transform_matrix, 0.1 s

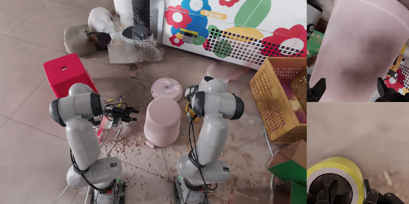R 547 -397 46, -1 0 -100, -47 -88 1, 51. L 405 73 181, -17 -98 -8, 90 -12 -43, 89. Camera -186 2 1274, 54 -3 -84, -3 -100 2
right matrix: 0.881 -0.474 -0.006 0.547 -0.474 -0.881 -0.003 -0.397 -0.004 0.006 -1.000 0.046; gripper: 0.051
left matrix: -0.411 0.896 -0.170 0.405 0.140 -0.122 -0.983 0.073 -0.901 -0.428 -0.075 0.181; gripper: 0.089

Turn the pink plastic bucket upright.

right matrix: 0.881 -0.472 -0.005 0.546 -0.472 -0.881 -0.004 -0.398 -0.002 0.006 -1.000 0.067; gripper: 0.050
left matrix: -0.410 0.896 -0.170 0.405 0.141 -0.122 -0.983 0.073 -0.901 -0.426 -0.076 0.181
